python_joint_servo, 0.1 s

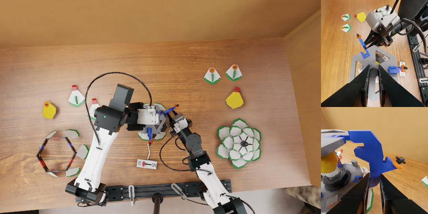R joints 21 80 25 39 -8 -3, 359 -89 158, 85 46 -26, 48 -88 1, 19. L joints -23 111 115 -81 37 67, 335 3 249, -5 -62 -79, -100 6 3, 16. Camera 271 -28 1115, 12 -2 -99, -4 -100 1
right.servo_j([0.367, 1.401, 0.430, 0.683, -0.138, -0.047])
right.gripper.move(0.019)
left.servo_j([-0.406, 1.936, 2.003, -1.414, 0.646, 1.162])
left.gripper.move(0.016)

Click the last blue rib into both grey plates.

right.servo_j([0.368, 1.397, 0.458, 0.675, -0.134, -0.057])
right.gripper.move(0.000)
left.gripper.move(0.014)
